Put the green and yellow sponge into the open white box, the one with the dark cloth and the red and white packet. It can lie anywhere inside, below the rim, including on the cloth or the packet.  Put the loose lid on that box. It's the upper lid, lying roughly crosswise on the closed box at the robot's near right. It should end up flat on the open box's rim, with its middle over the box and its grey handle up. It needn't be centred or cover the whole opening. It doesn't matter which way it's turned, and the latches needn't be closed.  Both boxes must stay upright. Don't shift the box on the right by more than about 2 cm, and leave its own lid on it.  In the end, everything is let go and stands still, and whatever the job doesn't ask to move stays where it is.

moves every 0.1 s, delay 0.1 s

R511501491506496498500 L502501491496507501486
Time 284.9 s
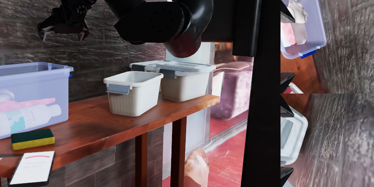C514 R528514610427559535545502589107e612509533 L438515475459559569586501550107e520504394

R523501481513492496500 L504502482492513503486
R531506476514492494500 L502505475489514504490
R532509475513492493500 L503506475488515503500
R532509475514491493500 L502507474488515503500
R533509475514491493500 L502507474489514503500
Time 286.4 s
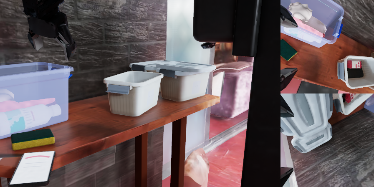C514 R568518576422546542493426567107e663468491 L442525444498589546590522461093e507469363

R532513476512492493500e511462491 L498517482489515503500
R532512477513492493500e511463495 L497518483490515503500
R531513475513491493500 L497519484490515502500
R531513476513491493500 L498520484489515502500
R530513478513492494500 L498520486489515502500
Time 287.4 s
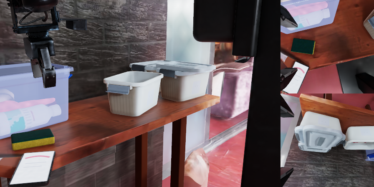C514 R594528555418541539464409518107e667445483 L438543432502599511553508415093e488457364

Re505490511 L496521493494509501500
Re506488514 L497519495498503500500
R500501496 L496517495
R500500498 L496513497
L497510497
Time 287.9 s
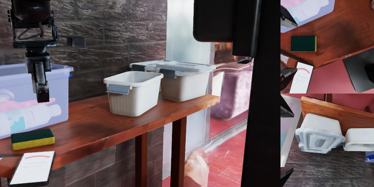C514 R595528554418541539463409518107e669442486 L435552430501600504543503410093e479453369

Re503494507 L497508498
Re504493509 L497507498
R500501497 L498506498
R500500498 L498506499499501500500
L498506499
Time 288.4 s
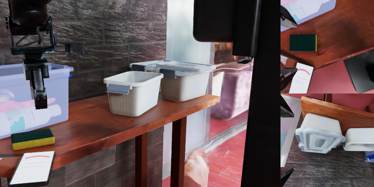C514 R595528554418541539463409518107e670440488 L434556429501600503542502409093e476452371

L498505499
L499503498
Re502496506
Re502496506
R499501498
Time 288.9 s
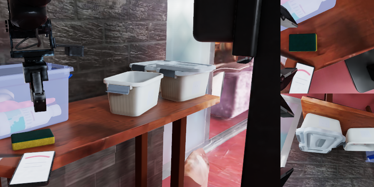C514 R595528554418541539463409518107e670440489 L434557429501600503542502409093e474452372

hold
hold
hold
hold
R497512493503498507460 L495512501500499499500
R493524486506495514460 L491524502
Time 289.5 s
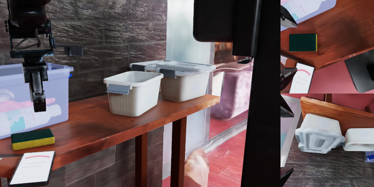C514 R594529553415536539467407515098e670443490 L433559430502600505543503410093e471450376

R494521490503497509460 L492517498
R490520493502497509477 L494519496497501498500
R486524490505494514490 L494527500
R489520493503496510500 L495519493496502499500
R481515500503497510500 L502520493497500498500
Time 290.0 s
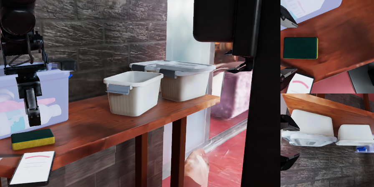C514 R590539547408517534484402507056e668458493 L429569431503600505544503410093e455441392

R474514500505495513500 L498521500
R478511502504496510500 L500516500
R480505506502498505500 L502511498
R480503506 L501508500
R481501505501499502500 L500506501
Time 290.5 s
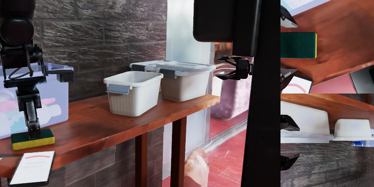C514 R579545548404503529498400501056e664472497 L428577430504600503544501410093e451444401

R484500504 L501505501
R489501503 L500504501
R491501502500500501480 L500504501
R492500502500500501480 L500504501
R493500502500500500488 L501504501
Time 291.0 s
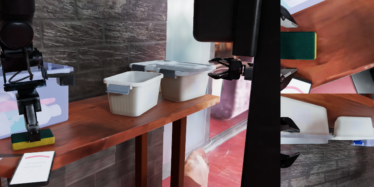C514 R574545549404500529500400500044e662476499 L428578430504600503544501410093e450445403

R494500502 L501504501
R494500502 L501504502
R494500502 L501504502
R495500501 L501503501
R497499501500500501463 L501502501500500499460
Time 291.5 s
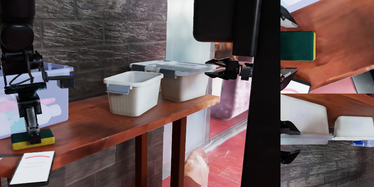C514 R571545550404501528499400500037e661477499 L428580430504600503544501410093e450447404

R498500500500500501463 L500501501500500499460
R499500500500501500477 L500501501500500500468
R499500500500501500487 L501501501500500500484
R500500500500500500487e502499504 L501500501500500500485
R500500500500500500487e502498505 L501500501500500500485
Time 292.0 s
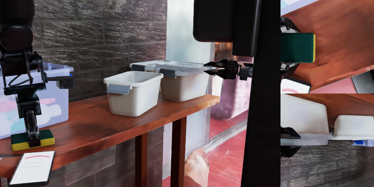C514 R571545551404500529500400499014e661477499 L428581430505600503544501410066e450447405

L501500502
hold
hold
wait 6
L505492498
L510483497
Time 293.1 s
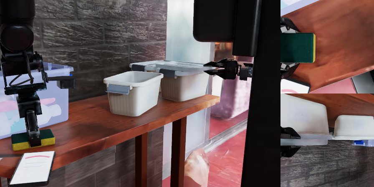C514 R571545550404500529500400500014e661477500 L429579431505600503544500410065e452446401

L512472498
L512465501
L514458509
L515456517503499500490
L509470524506498500490
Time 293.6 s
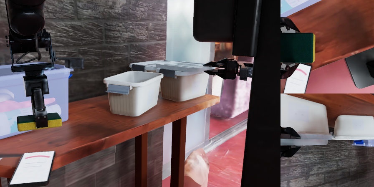C514 R571545550404500529500400500014e661477500 L437564427506600497542495409065e463445382

L506467529507497502490
L515461526
L526464531501496501490
L527468535501492501490
L526476534501494500490
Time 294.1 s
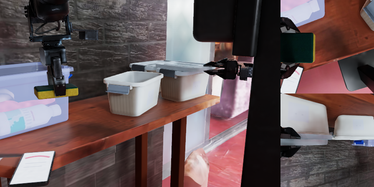C514 R571545550404500529500400500014e661477500 L445547441505600502549500413065e478457370

L523484531501495499490
L521486529501496500490
L520488529501496500490
L519491527500496500490e472490522
L511493518e486502514
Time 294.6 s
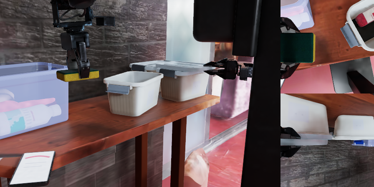C514 R571545550404500529500400500014e661477500 L457539457505600503559499419065e471458377

L512492522501498501490
L517493529501495500490
L523494535502495499490
L522494536502496499490
L522496535502496499490
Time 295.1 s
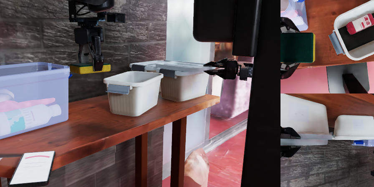C514 R571545550404500529500400500014e661477500 L466535469504600503565499424066e469473388

L521498535502495500490
L522499534501495499490e489521543
L522501534500495499490e483512547
L518500533500496501490
L519501533500497501490
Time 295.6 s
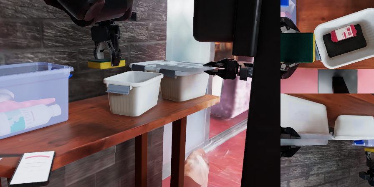C514 R571545550404500529500400500014e661477500 L476535483505600504573499432066e466485406

L516501533500497502490
L514503534502498500490
L508503520
L502501506
hold
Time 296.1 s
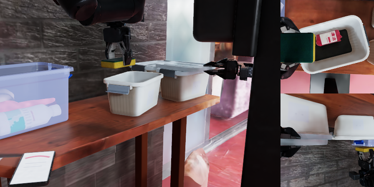C514 R571545550404500529500400500014e661477500 L483536496506600506576500435066e462486426

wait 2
L508502513505500496490
L516503526510500492490
L514503519507499493490
L514505518505497495490
L517507526505496496490e512513517
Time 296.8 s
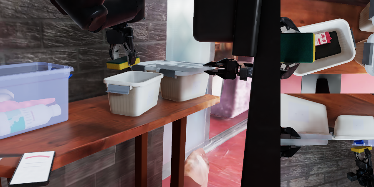C514 R571545550404500529500400500014e661477500 L488537506514598517577500436066e468492427

L514505518503497497490e507507514
L510510517501496500490
L513519522500494500490
L512514515
L507518507500497500490
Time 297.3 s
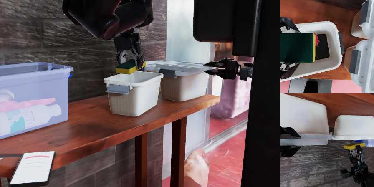C514 R571545550404500529500400500014e661477500 L495542516515597521582500442066e474497434

L503523506500496500490
L506524504499496499490
L503513502
L503511500
L501512501e517510495
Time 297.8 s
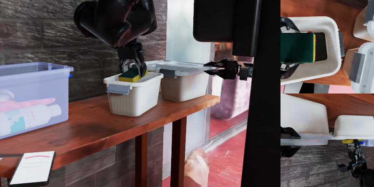C514 R571545550404500529500400500014e661477500 L495551518513597522584500447066e481502435

L502513500e519511494
L503512499
L501509499
L500507499
L501507500
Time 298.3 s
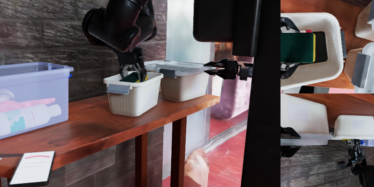C514 R571545550404500529500400500014e661477500 L496555518514597522585500447066e486505433

L501506500e512506497
L501506500e514507497
L502507499
L501504499
hold
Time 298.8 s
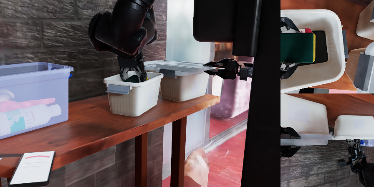C514 R571545550404500529500400500014e661477500 L496558518514597522585500447066e490507432

hold
hold
L500500500500500500514
L500500500500500500513
L500499500500500500509
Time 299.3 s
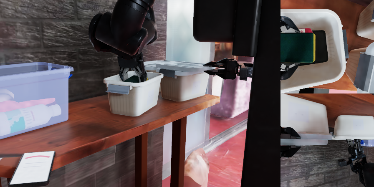C514 R571545550404500529500400500014e661477500 L496558518514597522585500447072e490507432

hold
L498484497
L497470495502500499500
L495463497504501500500e486493497
L497477498e492496499
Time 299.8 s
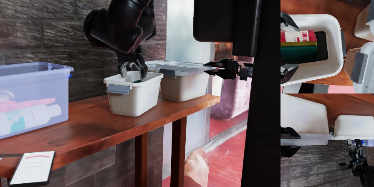C514 R571545550404500529500400500014e661477500 L495550516515596523585499447077e487506431

L495480493503500499500
L492474484504500497500
L489469482505500497500
L493480488504500498500
R500495499 L492484485504500498500
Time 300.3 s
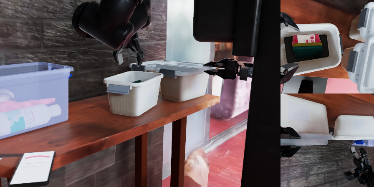C514 R571545550404500529500400500014e661477500 L492538511518594529584500446077e482502424

R499490499 L490481477504500497500
R499489499 L486479475505499498500
R500492499 L490485483504499498500
R499494499 L492490484e495490478
R498494498 L492492484502500499500e494488478
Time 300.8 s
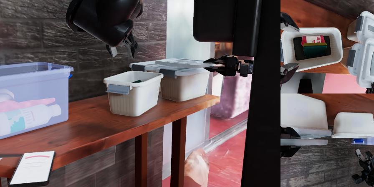C514 R570541550404500529500400500014e663474499 L487530501523591535584499446077e481499410

R498495498 L491491485
R499496499 L493493487
R499497499 L495495490501500500500
R499497500 L496496492
R499498500 L497497494
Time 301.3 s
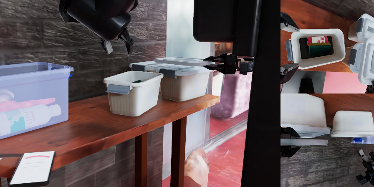C514 R569539549404500528500400500014e663473498 L484527495523590537584500446077e481496403

R499498500 L498497495501500499500
R499498500 L498497495
R499498500 L497497495e496492492
R500498500 L498497495e494492492
L497496496
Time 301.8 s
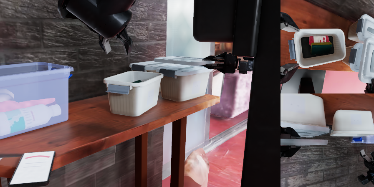C514 R569538548404500528500400500014e663473497 L483526493525589537585499447077e481495399

L499498498
hold
hold
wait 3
R488499490500498500490
R477499480500495500490
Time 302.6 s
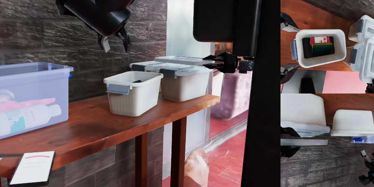C514 R567538547404501528499400499014e663473497 L482525492524589538585500447077e480494398

R471498475499494501490
R480498485500496501490
R480497484500497501490
R475499479500495501490
R471498475499494501490
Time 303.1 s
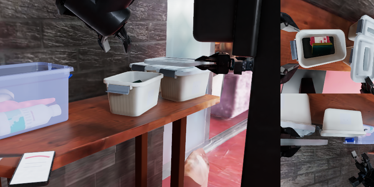C514 R557538538402501521499400500014e661476495 L482525492524589538585500447077e480494398

R480498485500496501490
R480497484500496502490
R475499479500495501490
R470498475499495501490e493512504
R480497484500497501490e496508505
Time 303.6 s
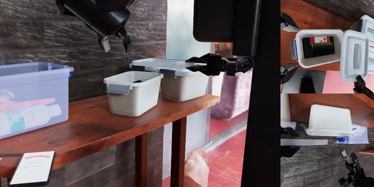C514 R544538526401501512499400500014e657481495 L482525492524589538585500447077e480494398

R480498483500495501490
R475501479500494500490
R471500475500494501490
R480500484500496501490
R480502484500497501490
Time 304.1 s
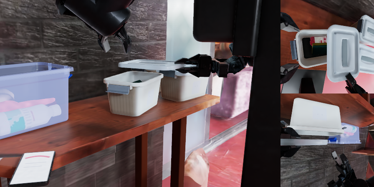C514 R534538518400501505499400500014e653486495 L482525492524589538585500447077e480494398

R476505480500496500490
R474504478499496501490e487515506
R480502485500497501490e491512509
R485506487
R488509489
